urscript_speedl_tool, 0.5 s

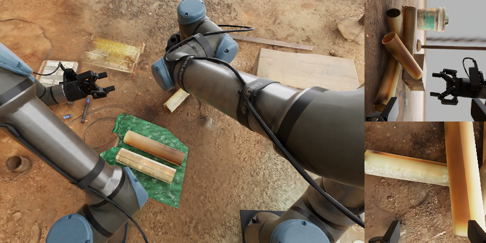R 42 644 496, 7 99 10, 49 -12 87, 82. L -303 653 485, 95 0 32, 0 -100 0, 87. Camera 825, -1 91 42, 100 2 0

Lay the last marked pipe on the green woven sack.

speedl(in_tool([-0.008, 0.068, -0.004, -0.07, -0.06, 0.01]), a=5) # right
rq_move(14) # right
speedl(in_tool([0.000, 0.000, 0.000, 0.00, 0.00, 0.00]), a=5) # left
rq_move(1) # left
